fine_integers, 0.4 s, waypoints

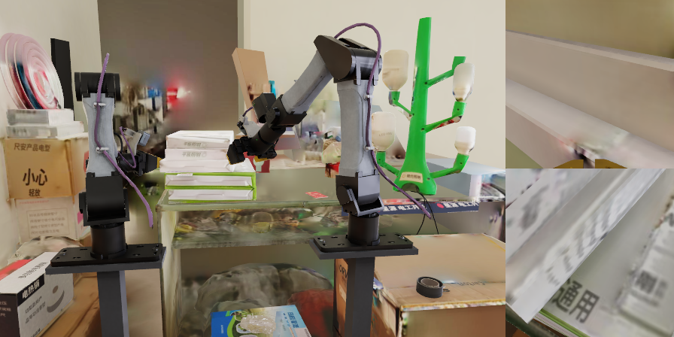R 411 -49 137, 69 41 -60, 50 -86 -1, 87. L 471 222 130, 55 -83 -4, -83 -55 -9, 0. Camera -711 61 315, 98 -12 -18, -12 -99 0
41062,-4947,13684,-25261,-6730,-12546,8658,47124,22223,12994,16476,-9802,16554,0

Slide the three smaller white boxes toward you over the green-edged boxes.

42860,-3392,15085,-23937,-7391,-13496,8684,44936,18437,11546,16919,-9022,15398,0
